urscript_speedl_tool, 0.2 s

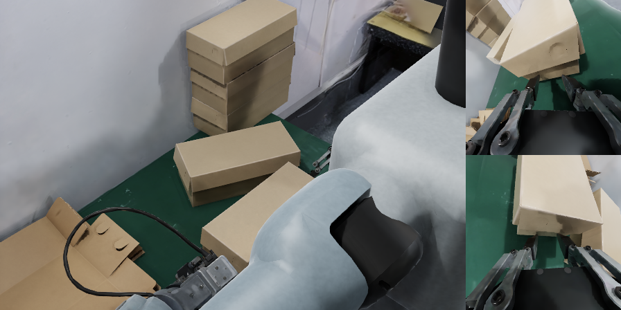R 153 844 833, -69 70 -18, -64 -47 60, 40. L -20 845 644, 32 55 77, 64 47 -61, 45. Camera 888, 0 66 75, 100 0 0

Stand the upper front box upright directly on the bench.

speedl(in_tool([-0.008, -0.012, 0.013, 0.00, 0.00, 0.00]), a=5) # right
rq_move(154) # right
speedl(in_tool([-0.017, 0.009, 0.012, 0.00, 0.00, 0.00]), a=5) # left
rq_move(144) # left
